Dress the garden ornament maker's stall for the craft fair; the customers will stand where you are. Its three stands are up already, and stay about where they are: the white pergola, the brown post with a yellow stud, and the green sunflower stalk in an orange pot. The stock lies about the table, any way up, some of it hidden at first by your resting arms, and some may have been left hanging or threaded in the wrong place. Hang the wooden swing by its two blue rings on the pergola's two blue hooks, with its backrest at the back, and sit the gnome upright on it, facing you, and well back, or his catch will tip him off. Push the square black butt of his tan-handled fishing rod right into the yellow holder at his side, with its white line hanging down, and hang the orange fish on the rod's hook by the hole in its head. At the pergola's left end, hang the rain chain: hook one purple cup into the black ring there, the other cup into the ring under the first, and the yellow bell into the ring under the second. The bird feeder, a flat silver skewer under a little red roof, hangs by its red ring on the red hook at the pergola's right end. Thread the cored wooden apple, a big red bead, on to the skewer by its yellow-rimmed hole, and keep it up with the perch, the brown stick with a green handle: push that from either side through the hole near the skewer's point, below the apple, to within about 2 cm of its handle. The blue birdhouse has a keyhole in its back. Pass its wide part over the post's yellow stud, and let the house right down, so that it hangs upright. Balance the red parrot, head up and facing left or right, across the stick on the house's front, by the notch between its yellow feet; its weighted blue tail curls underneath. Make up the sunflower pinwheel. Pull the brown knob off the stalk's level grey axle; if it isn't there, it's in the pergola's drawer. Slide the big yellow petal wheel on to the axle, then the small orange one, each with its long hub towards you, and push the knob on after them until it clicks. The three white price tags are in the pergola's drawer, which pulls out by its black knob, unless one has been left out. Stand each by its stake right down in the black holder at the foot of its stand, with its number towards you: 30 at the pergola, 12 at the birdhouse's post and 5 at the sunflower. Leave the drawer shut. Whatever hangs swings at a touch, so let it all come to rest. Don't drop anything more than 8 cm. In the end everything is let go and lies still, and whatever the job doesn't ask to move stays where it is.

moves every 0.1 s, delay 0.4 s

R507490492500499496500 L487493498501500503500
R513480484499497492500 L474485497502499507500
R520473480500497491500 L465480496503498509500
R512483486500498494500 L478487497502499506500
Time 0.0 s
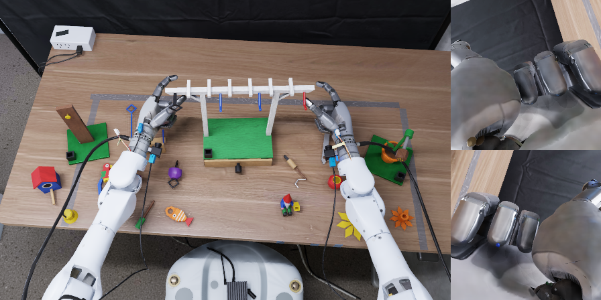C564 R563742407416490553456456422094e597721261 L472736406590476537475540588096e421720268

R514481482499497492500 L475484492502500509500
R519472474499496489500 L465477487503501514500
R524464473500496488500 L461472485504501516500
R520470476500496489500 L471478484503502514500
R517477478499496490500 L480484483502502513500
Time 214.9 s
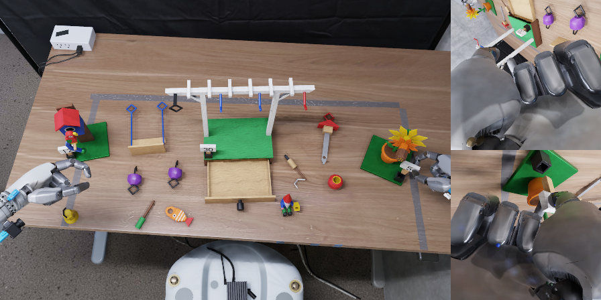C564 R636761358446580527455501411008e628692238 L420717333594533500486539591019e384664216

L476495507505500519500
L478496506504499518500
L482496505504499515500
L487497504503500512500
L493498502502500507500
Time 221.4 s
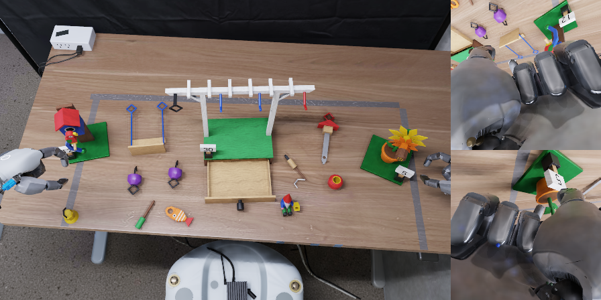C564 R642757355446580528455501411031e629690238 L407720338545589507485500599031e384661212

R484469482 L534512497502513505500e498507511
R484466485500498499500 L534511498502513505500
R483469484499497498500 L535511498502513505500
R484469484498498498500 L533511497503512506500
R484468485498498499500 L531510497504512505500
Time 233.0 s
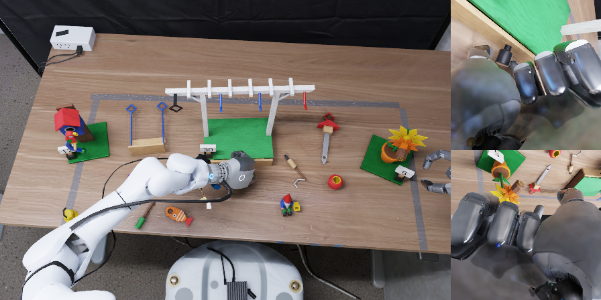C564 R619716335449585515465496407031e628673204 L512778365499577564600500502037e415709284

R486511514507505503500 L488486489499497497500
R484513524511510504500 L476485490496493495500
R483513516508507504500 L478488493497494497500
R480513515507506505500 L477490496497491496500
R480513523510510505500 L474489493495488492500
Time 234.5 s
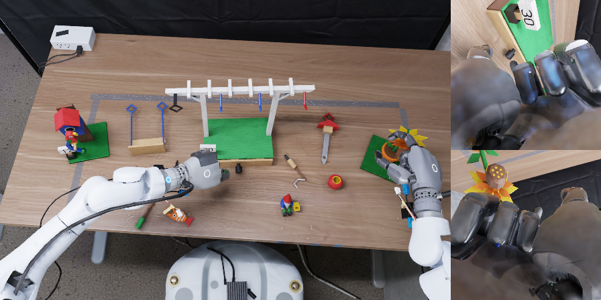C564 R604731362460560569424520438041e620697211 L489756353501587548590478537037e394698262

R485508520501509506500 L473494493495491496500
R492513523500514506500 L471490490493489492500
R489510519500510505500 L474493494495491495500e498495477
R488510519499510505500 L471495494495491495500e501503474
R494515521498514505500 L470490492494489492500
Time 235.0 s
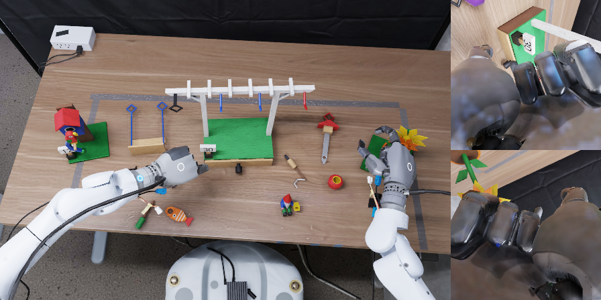C564 R599736371468554578412515454041e611711221 L477751351504591541580473553037e387689252

R491513518498510504500 L473491496496490494500
R490513518497510504500 L473493494495490494500
R494518518495514504500 L470490492493488492500
R490514516496510504500 L474492495495491494500
R489512515496509503500 L474492494495491494500
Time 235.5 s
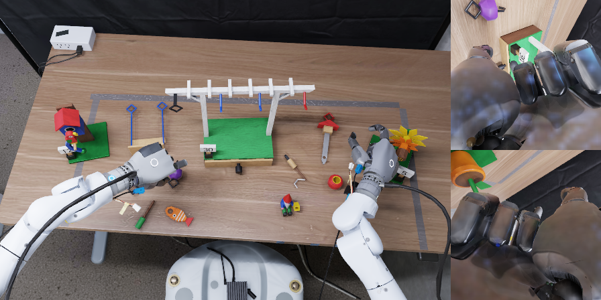C564 R595745379481554582404506473041e597724235 L464745350508594534567470568037e386686241

R493518514493512502500 L470489493493489492500
R490515512494509503500 L474492496495490495500
R488511512493509502500e457501528 L473492496496490495500
R489516510490511501500e448497532 L471488493494489492500
R485515508492508503500 L474491495495491494500
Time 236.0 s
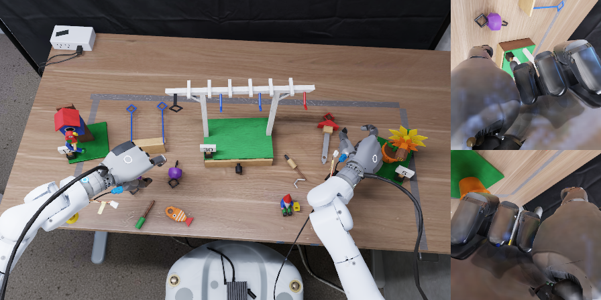C564 R594755385495562578400499494041e580729249 L451740348516595525550470581037e387687231

R487511506492508501500 L473491495495490494500
R488513502488510499500 L471489493494488492500
R485509504491506500500 L474491496496491494500
R489511511494504500500e471485524 L473491495495491494500
R494521512492505499500e470480527 L470489493493489492500
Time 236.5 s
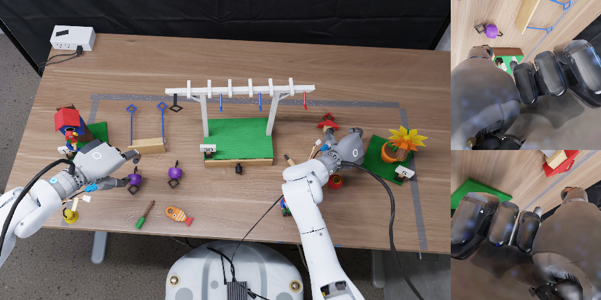C564 R589762388503571570400496508041e562728262 L440735346522595521534473590037e388687225

R489521510493503501500 L474491496495490495500
R497506506 L474491495496490494500
R503499503 L472488493494489492500
R502499501 L474492495495491494500
R501498501 L474491496495491494500
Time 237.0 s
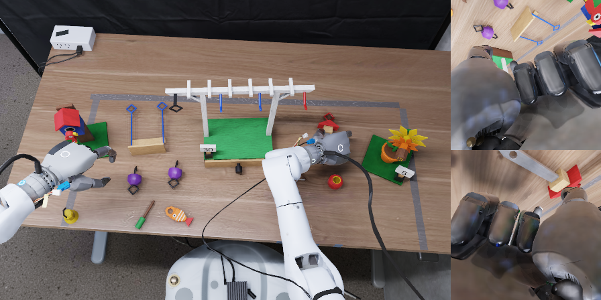C564 R582772391510582556402498519041e549722275 L426729345531594516513479597037e389686218

R501498501e493499499 L471488494494488492500
R501498501e493499498 L474490495495490495500e503501493
R498502499 L476491495496491495500
L477489496496491493500
R502499500 L475489497496491494500
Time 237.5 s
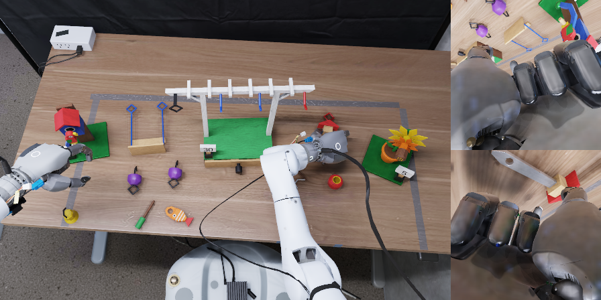C564 R583771392511582556402500520041e547720277 L413723343541590513493489599037e390685215

L485494497497495497500
L488496497497496497500
L489496497497495497500
L487496498498495497500
L491495497498497497500
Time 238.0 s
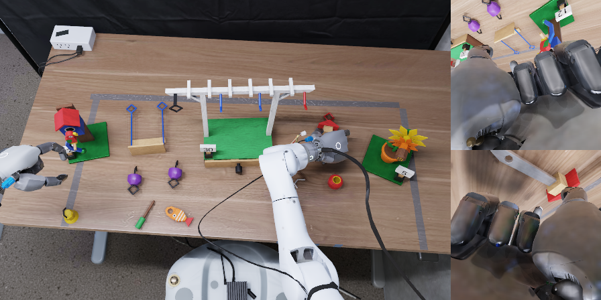C564 R583771392511582556402499520041e546720277 L403719341547588513479497598037e391684212

L492497497498497498500
L492497498498497499500
L494497498498498498500
L494497498498498498500
L495498499
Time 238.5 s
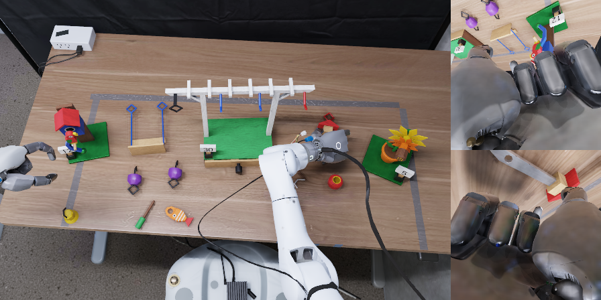C564 R583771392511582556402499520041e546720277 L398717341550586513472502596037e391684212

L498499500
hold
hold
hold
hold
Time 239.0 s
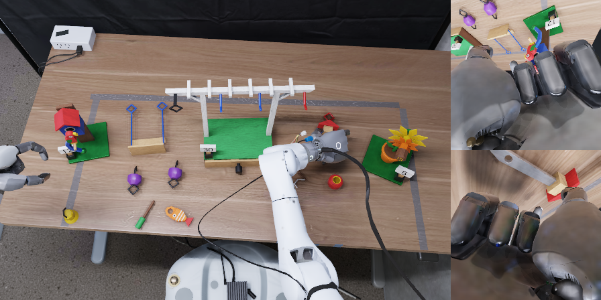C564 R583771392511582556402499520041e546719277 L395716340552585513469504595037e390683212

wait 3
R500509505
R500516510
R501513508
R502508508
R501507509
R501508508
R501506507
R501505505
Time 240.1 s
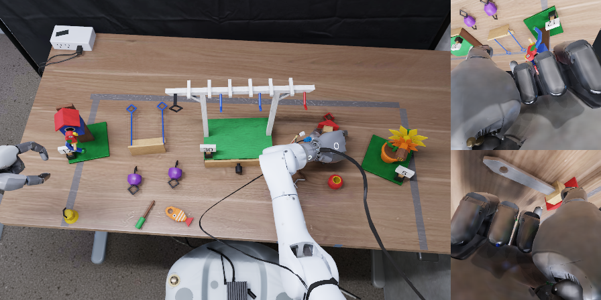C564 R583776394510582556402499519041e546718280 L395716340551585512470505595037e390683212

R501504505
R501503505
R501503505
R502503505
R502501503
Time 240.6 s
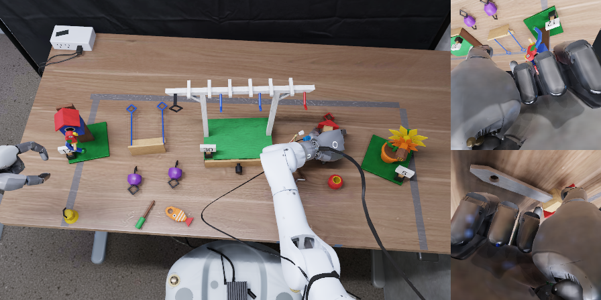C564 R583780397510582556402499519041e547716283 L395716340551585512470505595037e390683212

R502499502
R502498501
R502498501
R502498501
R502498501
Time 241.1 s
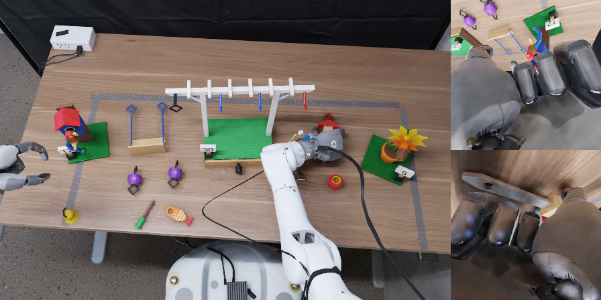C564 R583782398510582556402499519041e547714286 L395716340551585512470505595037e390683212

R501498501
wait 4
R500500500500500500460
R500500500500500500460
R500500500500500500478
R500500500500500500478
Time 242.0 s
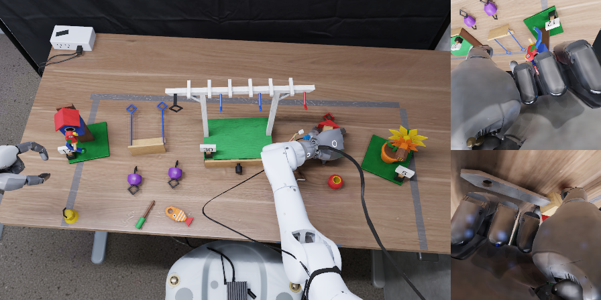C564 R584782399511582556402499520041e547714286 L395716340551585512470505595037e390683212

R500500500500500500478
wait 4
R497479496
R493459491
R487459487502492500490
R482475482501484501490
R483487471500482499490
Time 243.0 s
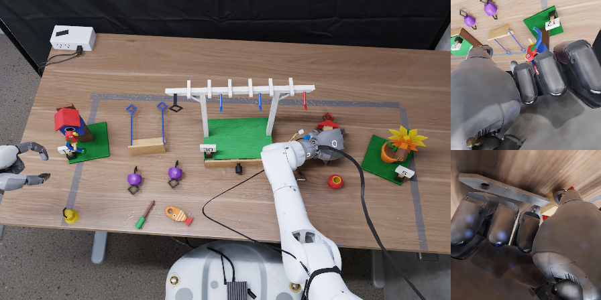C564 R584781398511583555402499520025e548715284 L395716340551585512470505595037e390683212

R479486469501481499490
R483491478501487499490
R485491478501488499490
R481488475500485500490
R485493477499488500490
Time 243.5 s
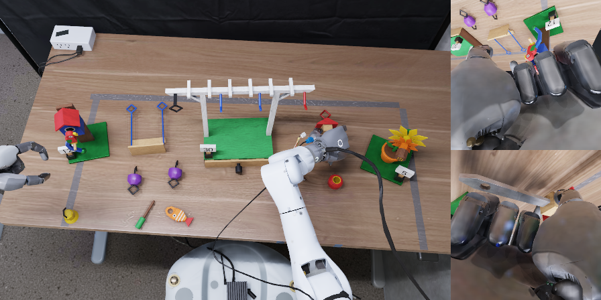C564 R578766390499582557400498501025e555725270 L395716340551585512470505595037e390683212

R484494476499488500490
R482489473500485500490
R486491478501488500490
R485492477500487500490
R481489473500483500490e526498467
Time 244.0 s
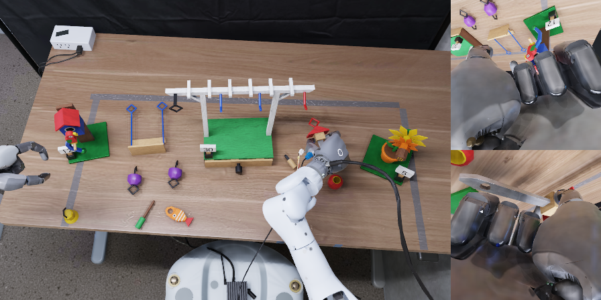C564 R570760380486582556403499477025e567730253 L395716340551585512470505595037e390683212

R487492480500488499490e511500470
R486499477499490500490
R480498474500488501490
R483496476500489500490
R481500476499490500490
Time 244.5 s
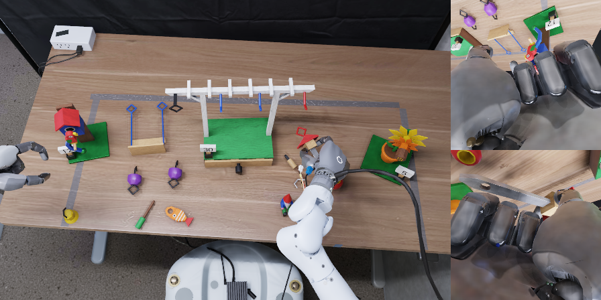C564 R562754369474581552411500455025e580730241 L395716340551585512470505595037e390683212

R475500476500488500490e502496470
R471503472499487500490e501495466
R474507471499488500490
R473507474499487500490
R474507476499488500490
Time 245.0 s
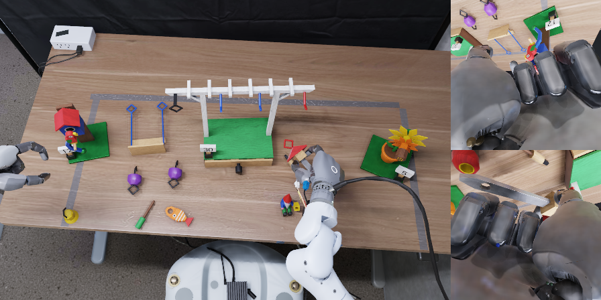C564 R553751361465581547420500440025e585729230 L395716340551585512470505595037e390683212

R474511480500490500490
R471516482500492500490
R470521483499493500490
R470523486499494500490
R471525490499495500490
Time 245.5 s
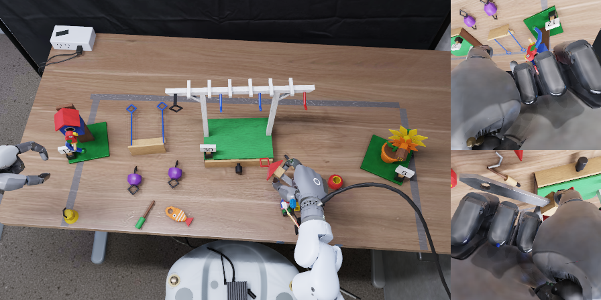C564 R537753349455580538436500423025e587726219 L395716340551585512470505595037e390683212

R473525492499496500490
R481517495
R484513496500498501490
R485512497500497501490
R486513496
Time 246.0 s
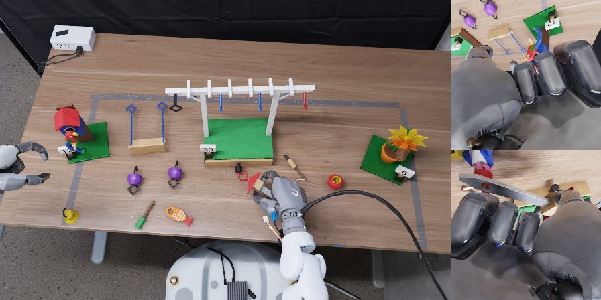C564 R523764344452581533444500417025e586726216 L395716340551585512470505595037e390683212

R489510498
R489508498500499500490
R491506498
R493505499500498500490
R493505499
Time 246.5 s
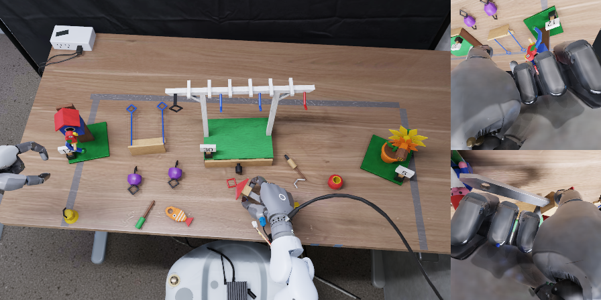C564 R518769343450581532446500416025e583727217 L395716340551585512470505595037e390683212

R494505499
R493505498
R495503499
R497501500
hold
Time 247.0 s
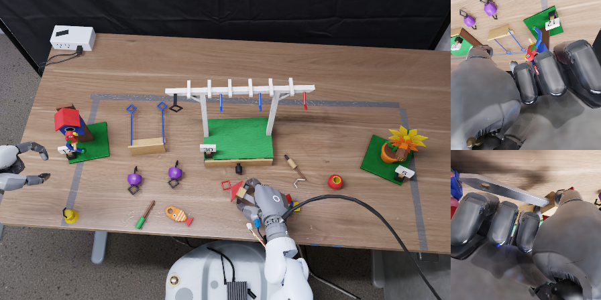C564 R514772342450581531448500415025e582727217 L395716340551585512470505595037e390683212

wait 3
R499503500
R499506500
R500508500
R501506500
R501506501
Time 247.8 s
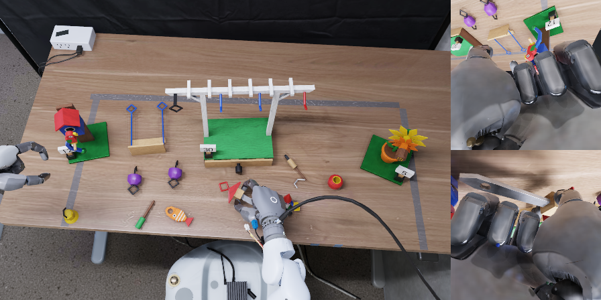C564 R513773342450581531448500415025e581727218 L395716340551585512470505595037e390683212

R500507500
R500508500501501500490
R501507500
R500508499
R500509499
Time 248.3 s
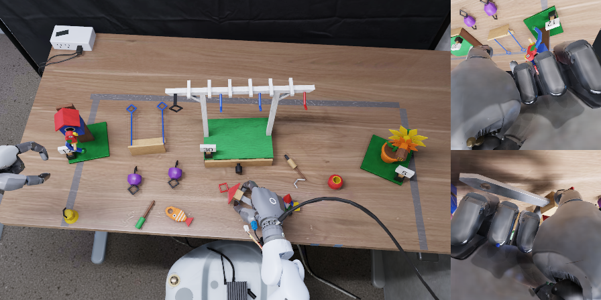C564 R512777342449581531448500415025e580728218 L395716340551585512470505595037e390683212

R500509500
R501507500
R501504501
R501502501
R501502500
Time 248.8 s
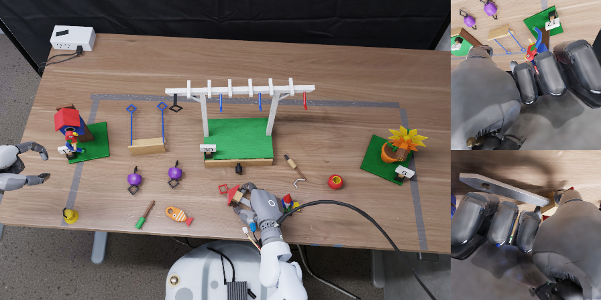C564 R512780342450580532447501415025e580728217 L395716340551585512470505595037e390683212

R501503500
R501504500
R501505500
R501505499
R501505499
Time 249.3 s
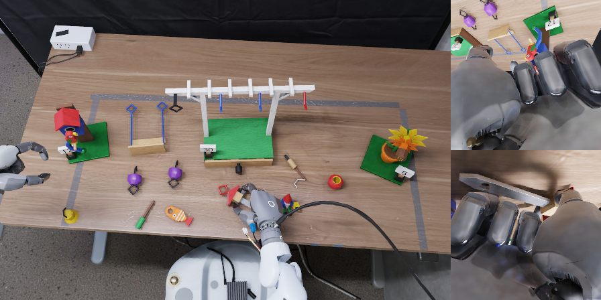C564 R512781342450580532447501415025e579728218 L395716340551585512470505595037e390683212

R501504499
R501503499
R500500500
hold
hold
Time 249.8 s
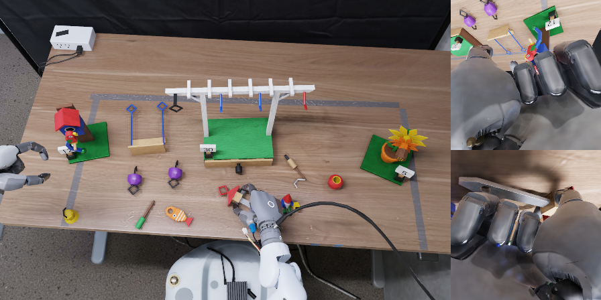C564 R512782343450580533447501415025e579728218 L395716340551585512470505595037e390683212

hold
hold
R500500500501500500514
R500500500501500500513
R500500499500500500513
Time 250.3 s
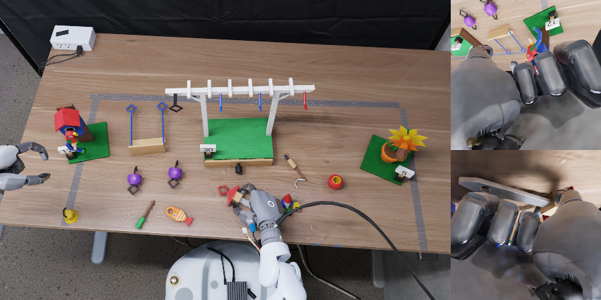C564 R512782343450580532447501415025e579728218 L395716340551585512470505595037e390683212

hold
hold
hold
hold
hold
hold
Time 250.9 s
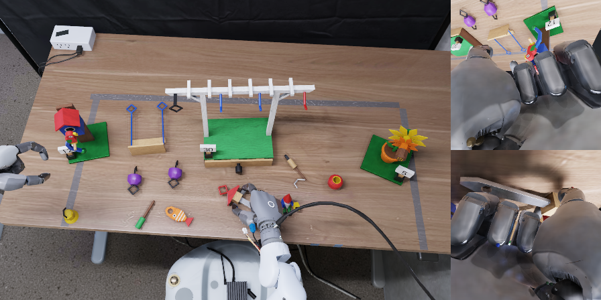C564 R512782343450580532447501415033e579728217 L395716340551585512470505595037e390683212

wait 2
R507489496 L514505501500502501500
R515477492 L528511501501505503500
R521471489 L537515501501508504500
R515481492 L526512500500506503500
R519485495 L527511501500506503500
R527484497499499500500 L532512502500506504500
R534480499500498499500 L538515501500508504500
R524486500 L527510500500506503500
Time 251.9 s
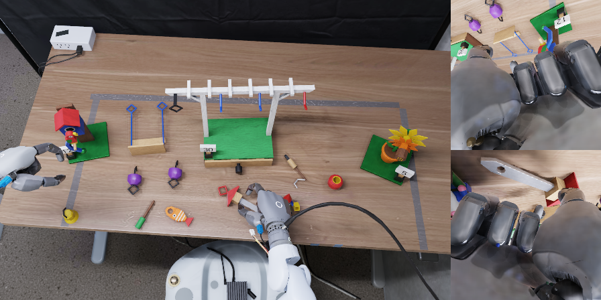C564 R518773339450580533447502415033e585725213 L406720340548587510476502597037e391684212

R524487500 L526510501500505503500
R527486499498499500500 L530512502501506504500
R535482501499499499500 L539514501501508504500
R526487502 L527510500500506502500
R526488501500499499500 L527510501500506502500
